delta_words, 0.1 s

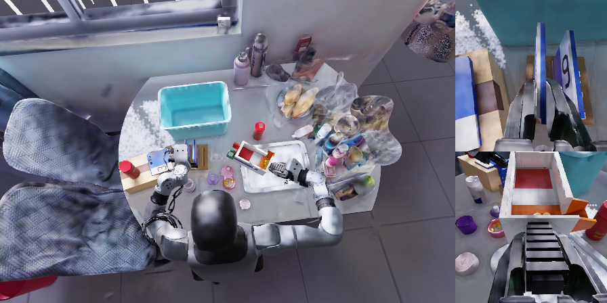R 172 901 297, -84 35 41, 44 1 90, 22. L -185 961 375, -3 64 77, 100 0 4, 8. Camera 1068, -1 93 37, 100 1 0

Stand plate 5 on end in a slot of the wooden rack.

R right 0 close 22 L down 8 away 2 tipnear 2 close 8
